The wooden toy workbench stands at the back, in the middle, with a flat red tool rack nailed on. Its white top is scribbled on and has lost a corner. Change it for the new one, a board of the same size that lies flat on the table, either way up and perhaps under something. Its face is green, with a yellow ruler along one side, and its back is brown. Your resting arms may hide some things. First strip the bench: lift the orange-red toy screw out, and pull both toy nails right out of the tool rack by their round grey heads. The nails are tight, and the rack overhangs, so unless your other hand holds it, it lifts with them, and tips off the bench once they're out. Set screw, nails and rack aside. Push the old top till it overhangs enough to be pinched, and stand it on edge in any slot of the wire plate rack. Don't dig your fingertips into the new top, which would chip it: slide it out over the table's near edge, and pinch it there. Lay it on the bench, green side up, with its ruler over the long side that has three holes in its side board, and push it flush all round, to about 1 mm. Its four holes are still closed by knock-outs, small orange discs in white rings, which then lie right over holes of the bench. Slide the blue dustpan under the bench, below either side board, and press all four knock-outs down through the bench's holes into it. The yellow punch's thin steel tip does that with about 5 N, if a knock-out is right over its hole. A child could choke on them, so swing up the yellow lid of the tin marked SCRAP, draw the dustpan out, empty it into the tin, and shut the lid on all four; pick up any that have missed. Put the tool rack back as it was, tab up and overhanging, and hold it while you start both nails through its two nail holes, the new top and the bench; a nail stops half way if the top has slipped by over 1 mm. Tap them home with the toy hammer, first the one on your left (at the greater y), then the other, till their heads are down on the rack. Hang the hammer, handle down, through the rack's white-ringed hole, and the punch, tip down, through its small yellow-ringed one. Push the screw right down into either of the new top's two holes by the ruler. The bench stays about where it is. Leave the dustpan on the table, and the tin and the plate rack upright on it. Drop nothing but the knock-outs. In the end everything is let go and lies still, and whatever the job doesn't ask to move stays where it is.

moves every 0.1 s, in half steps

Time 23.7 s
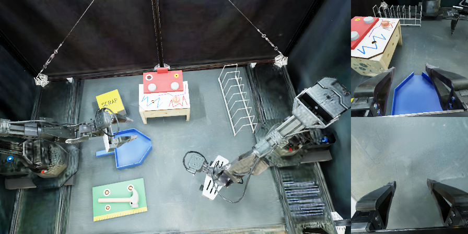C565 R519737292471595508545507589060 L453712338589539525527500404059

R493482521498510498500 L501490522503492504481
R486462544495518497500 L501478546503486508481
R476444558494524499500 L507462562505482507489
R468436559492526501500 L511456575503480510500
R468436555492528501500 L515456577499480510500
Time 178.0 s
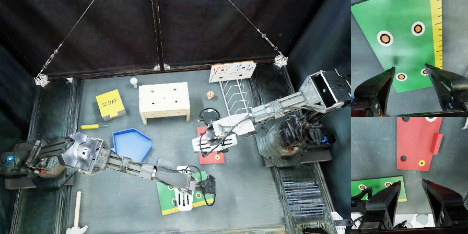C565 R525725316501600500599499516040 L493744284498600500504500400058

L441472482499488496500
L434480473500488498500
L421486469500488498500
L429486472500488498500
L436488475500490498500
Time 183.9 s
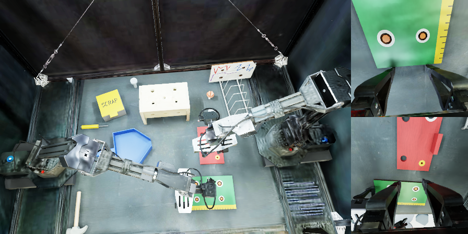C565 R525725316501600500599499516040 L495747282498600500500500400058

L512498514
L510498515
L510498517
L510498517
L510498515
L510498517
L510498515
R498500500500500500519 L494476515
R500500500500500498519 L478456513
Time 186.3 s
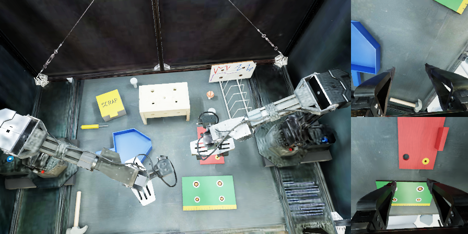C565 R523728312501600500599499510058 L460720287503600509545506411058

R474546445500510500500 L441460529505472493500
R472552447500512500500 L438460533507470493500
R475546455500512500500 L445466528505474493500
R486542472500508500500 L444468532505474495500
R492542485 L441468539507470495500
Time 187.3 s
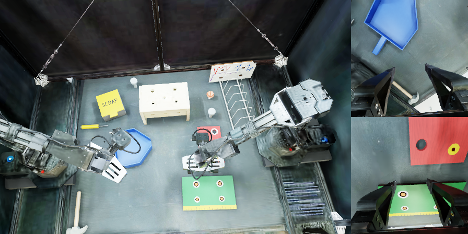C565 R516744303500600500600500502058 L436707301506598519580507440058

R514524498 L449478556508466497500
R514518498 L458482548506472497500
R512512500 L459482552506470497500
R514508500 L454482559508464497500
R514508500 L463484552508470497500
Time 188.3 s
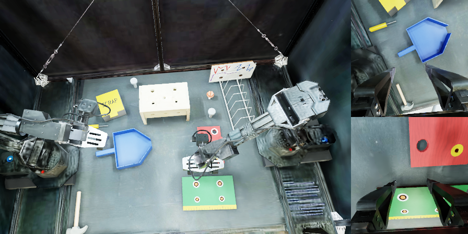C565 R516746303500600500600500502058 L420698322503596528598502483058

R514504500 L476492558506470499500
R514506500 L485496563506472499500
R514506500 L490498568506472501500
R512504498 L491498566506472501500
R514506500 L506500556504482501500
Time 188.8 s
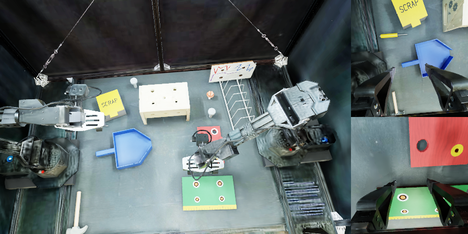C565 R516746303500600500600500502058 L417697334498595531600501504058

R514504500 L519502548502492500500
R514506500 L525502545
R514506500 L522502539
R514506500 L521500531
R512504498 L518498528
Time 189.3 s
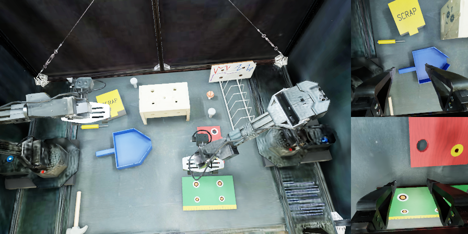C565 R516746303500600500600500502058 L420698341498595531600500506058

R514504500 L516498524
R510504501 L513500522
R510504501 L513498522
R508502499 L513498522
R508502501 L511498521
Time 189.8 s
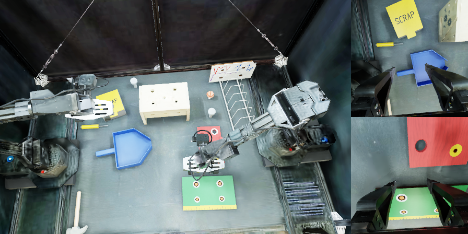C565 R517747303500600500600500502058 L422698344498595531600500506058

R508502501 L509498517
R508502501 L508498513
R508502501 L506498511
R508502501 L505498509
R506502499 L505498509
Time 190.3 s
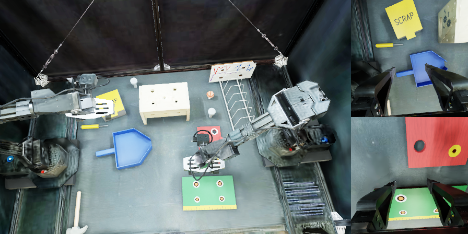C565 R517747303501600500600499502058 L422698345498595531600500506058

R504500497 L505498509
L505498509
L505498509
L503496508
L501496506
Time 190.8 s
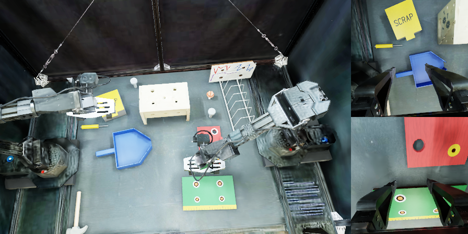C565 R518747303501600500600499502058 L423698345498595531600500506058

hold
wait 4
R500500488
R501500478500496500500
R497500464500490500500
R490500457500486502500
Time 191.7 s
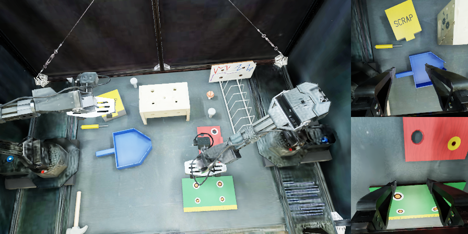C565 R519747300502600500600498504058 L423698346498595531600500506058

R485498454498484502500
R485498450498482502500
R487500449498482500500
R489498449498480500500
R489500451500480500500
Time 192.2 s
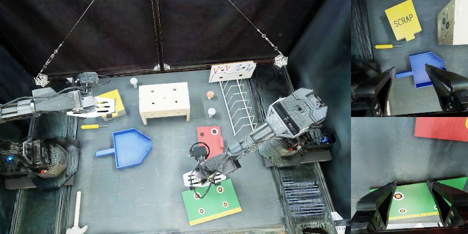C565 R518747290502600500599498517059 L423698346498595531600501506058

R490498447498480502500
R492500447498482502500
R494500446498482502500
R496502446498480500500
R498502446498480500500
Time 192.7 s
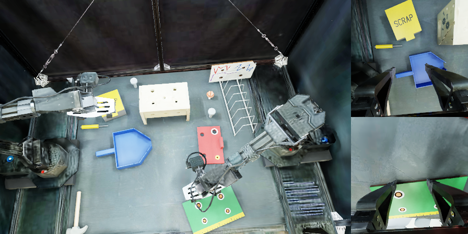C565 R517746282501600501596499528059 L423698346498595531600501506058

R500502445498480500500
R502502443498482500500
R502504457498486500500
R503502461498488500500
R503504463498488500500
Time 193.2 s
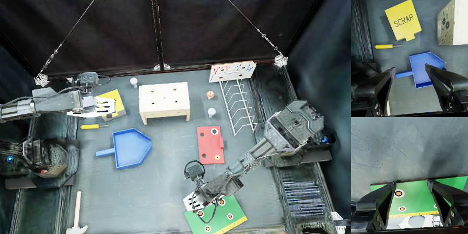C565 R518746274501600501592498539059 L423698346498595531600501506058

R503502463498488500500
R503502467498490500500
R504502469498492500500
R504504471498494500500
R504504473498494500500
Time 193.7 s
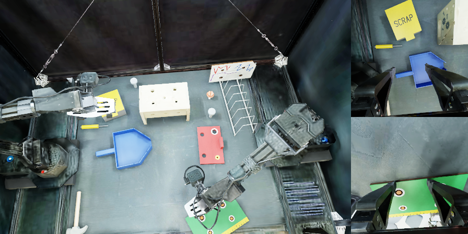C565 R518746270501600501590499543059 L423698346498595531600501506058

R506504473498494500500
R506504473498494500500
R505504477
R503504481
R502504484
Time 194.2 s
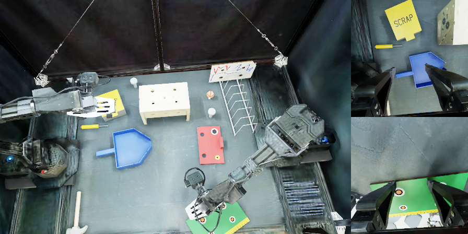C565 R519746268501600501590499544059 L423698346498595531600501506058

R502504486
R502504486
R502504486
R502504486
R502504486
R501490494
R500476502
R498444502
R496414501
R488416488507486507500
R483432478518474510500
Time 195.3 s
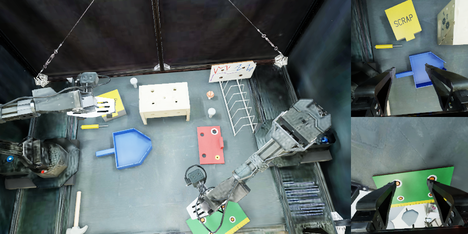C565 R520736269502600505588496548059 L423698346498595531600501506058

R484448470524466511500
R486458470528464512500
R486466474530466510500
R484468476530466510500
R484468476528466510500
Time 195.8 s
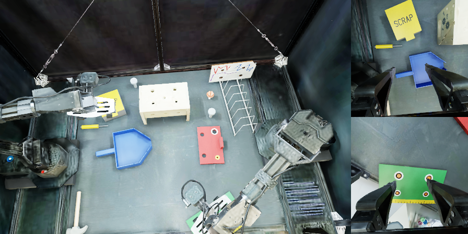C565 R519728264492596526573488567059 L423698346498595531600501506058

R484468476528464510500
R484468476528464510500
R486470476528466512500
R486470476528466512500
R486472476530466510500
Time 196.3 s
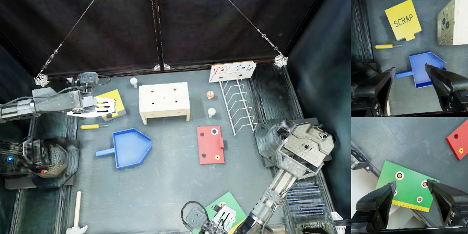C565 R517723260477587543554475580059 L423698346498595531600501506058

R486472476530466510500
R486472476528466512500
R486472474528466512500
R486472474528466512500
R486474474528466512500
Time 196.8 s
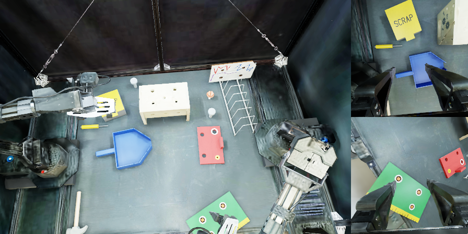C565 R516719256459574554534457584059 L423698346498595531600501506058

R486476474528466512500
R488478473528468510500
R488476471528468510500
R488478471528466512500
R490480469528466512500
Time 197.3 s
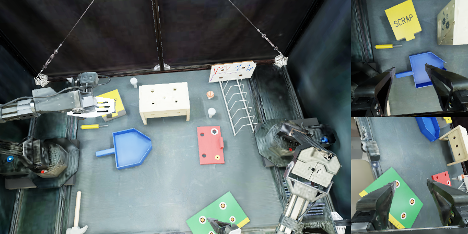C565 R515716251441558556516440579059 L423698346498595531600501506058

R492484471528466510500
R492490473530466510500
R492494473530466510500
R494496471530466512500
R494496471530466510500
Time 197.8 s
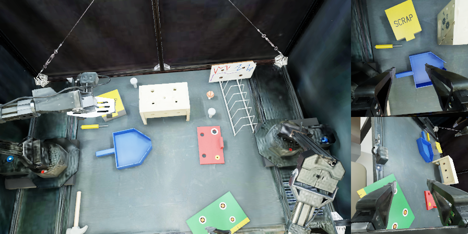C565 R514715245424542550502424566059 L423698346498595531600501506058

R494498471530466510500
R493504469530466510500
R495506466530466510500
R495510464530466510500
R495512462532466510500
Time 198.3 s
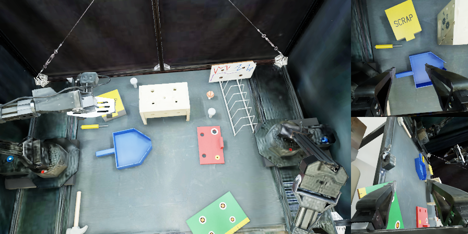C565 R513717238411527537492411546059 L423698346498595531600501506058

R496520460532466510500
R496522458530466512500
R498528458528468510500
R498528460525472508500
R499522466519476507500
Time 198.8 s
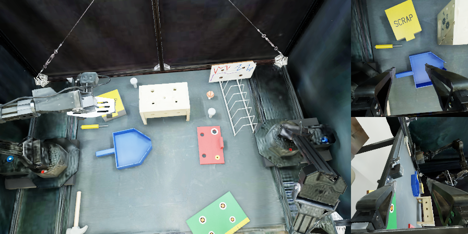C565 R512723230403515519489403524059 L423698346498595531600501506058

R498520474515482506500
R499516478511486505500
R499514482508490503500
R498510486508492503500
R500508486507492503500
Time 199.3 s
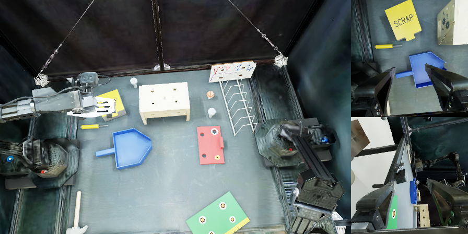C565 R512727227402512512490402515059 L423698346498595531600501506058

R500504486505494503500
R498506486504494501500
R500504484505494503500
R498500488502496502500
R499496490
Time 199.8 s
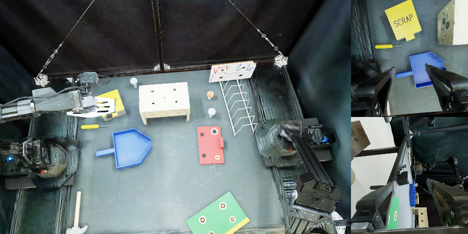C565 R512730225401511509490401511059 L423698346498595531600501506058

R499492492
R499492492
R499492492
R499492492
R499490492
R499490492
R499490492
R497492496
R498494498
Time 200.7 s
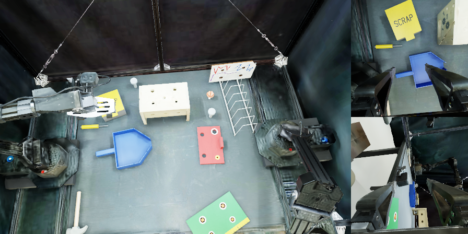C565 R512729224401511508490401511059 L423698346498595531600501506058

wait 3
R498518500
R498540500
R498558502
R500560502
R498554502
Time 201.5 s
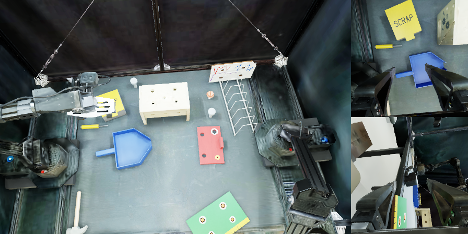C565 R512738224401511508490401510059 L423698346498595531600501506058

R498552502
R502538514502504502500
R503528524505508505500
R507516533505514507500
R510512541507516507500
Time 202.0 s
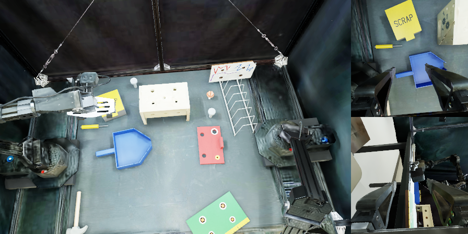C565 R513744228401507514494400507059 L423698346498595531600501506058

R512510541507516505500
R512510539507514505500
R511510533507512503500
R509508523504508501500
R507510519504506501500
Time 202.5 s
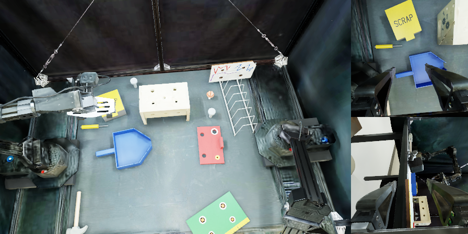C565 R515745233403503522498400504059 L423698346498595531600501506058

R507510519506506501500
R507510521506508501500
R507508521506508501500
R507508521507506503500
R507508517504506501500
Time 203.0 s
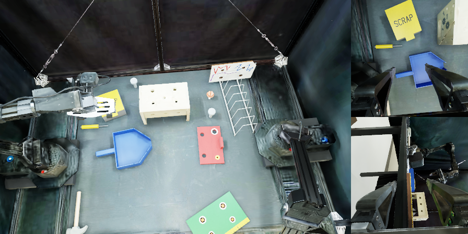C565 R516746236404500527500400501059 L423698346498595531600501506058

R504506514
R503506510
R503504506
R503504506
R503504506
R503506506
R503504506
R503504506
R503504506
R503504506
R503504506
R503504504
R503504504
R501504504
R501504504
R501504504
R501504504
R501504504
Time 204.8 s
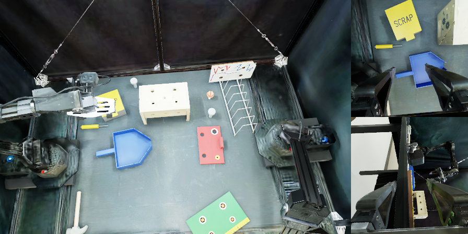C565 R516746237404500528500400500059 L423698346498595531600501506058

R501504504
hold
hold
hold
hold
R500500498500500500460
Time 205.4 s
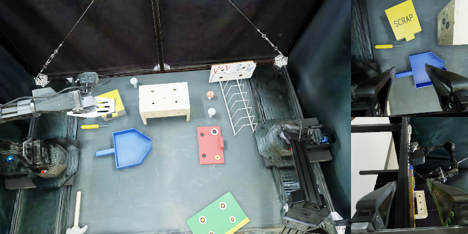C565 R516746238404500528500400500059 L423698346498595531600501506058

R500500498500500500460
R500498500500500500460
R500498500500500500474
R500498498500500500489
R500498498500500500495
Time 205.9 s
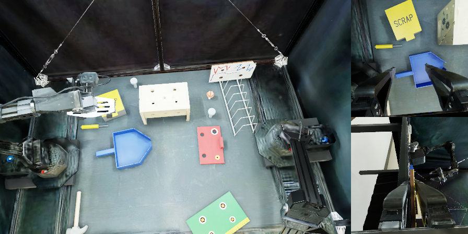C565 R516747238404500528500400500007 L423698346498595531600501506058

R500498500500500500495
R500498498500500500495
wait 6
R500472498
R500444498
R500420498
R499406496
R496404501
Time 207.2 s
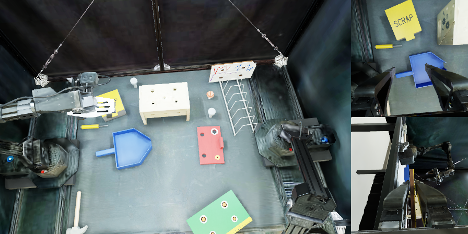C565 R516736238404501528499400499007 L423698346498595531600501506058

R495402505
R485398524
R476394544
R460396570498506502495
R447402593498510502495
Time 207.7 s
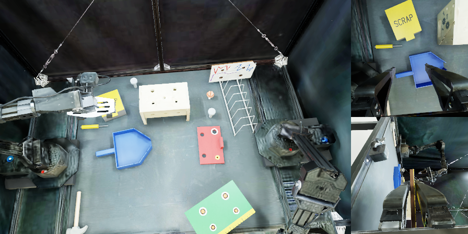C565 R513717246404500528499400499007 L423698346498595531600501506058

R445422593498512502495
R452440586498512500495
R458452577500512500495
R471462553500508500495
R470468557500508500495
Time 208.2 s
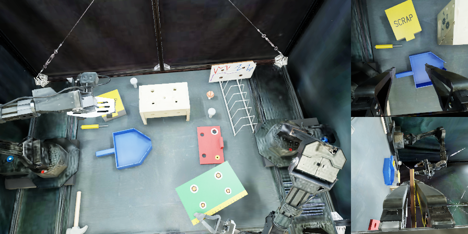C565 R505707261407501536499400500007 L423698346498595531600501506058

R467466565500508502495
R460464576500510502495
R468470561500510502495
R468474559500508500495
R467472563500508500495
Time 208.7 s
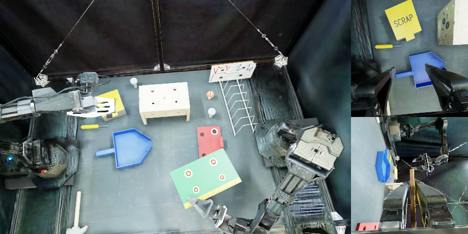C565 R499702273409501541499400500007 L423698346498595531600501506058

R461472578500510500495
R469476563500510502495
R469478563500510502495
R467478565500508500495
R461476578500510500495
